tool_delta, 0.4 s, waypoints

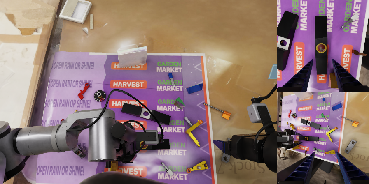R 242 644 90, -36 87 34, 93 35 11, 61. L -15 817 96, 30 95 2, 6 0 -100, 56. Camera 862, 0 94 34, 100 0 0

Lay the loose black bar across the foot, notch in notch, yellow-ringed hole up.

R500500500500500500499 L498497530500499502499
